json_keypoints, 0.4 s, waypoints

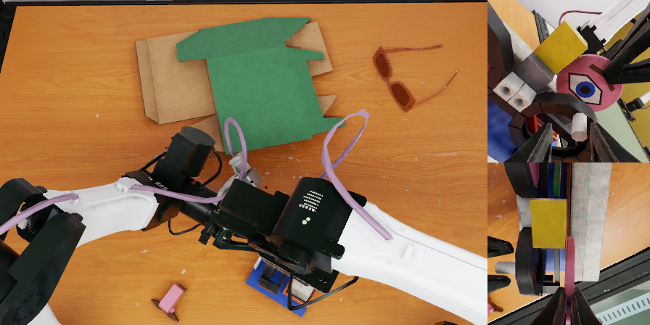R 134 -78 158, 7 -7 -100, -51 -86 3, 6. L 174 -25 115, -49 -86 -12, -62 25 75, 28. Camera -7 -6 850, 40 2 -92, 0 -100 -2
{"right": {"points": [126.5, -69.2, 277.4, 141.1, -66.6, 157.6, 127.8, -88.8, 158.3]}, "left": {"points": [233.7, 78.5, 129.5, 159.6, -18.8, 133.0, 189.2, -30.8, 97.2]}}

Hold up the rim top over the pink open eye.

{"right": {"points": [128.8, -65.4, 278.6, 142.8, -61.9, 159.1, 132.7, -79.2, 159.1]}, "left": {"points": [231.1, 79.3, 137.5, 158.2, -19.0, 139.7, 189.4, -31.2, 105.5]}}
